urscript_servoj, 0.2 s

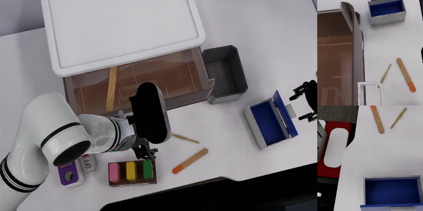R joints 28 79 -91 -43 73 90 -114, 312 -372 152, -4 32 -95, 99 13 0, 49. L joints -54 -105 105 103 -56 -101 22, 300 21 256, 10 -34 -94, -99 -5 -9, 63. Camera 159 27 978, 27 -6 -96, -21 -98 0
servoj([0.4954, 1.3777, -1.5885, -0.7520, 1.2713, 1.5748, -1.9967]) # right
rq_move(55) # right
servoj([-0.9376, -1.8283, 1.8357, 1.7996, -0.9710, -1.7649, 0.3920]) # left
rq_move(0) # left

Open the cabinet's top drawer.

rq_move(51) # right
servoj([-0.9116, -1.8415, 1.8538, 1.8704, -0.9668, -1.7894, 0.3471]) # left
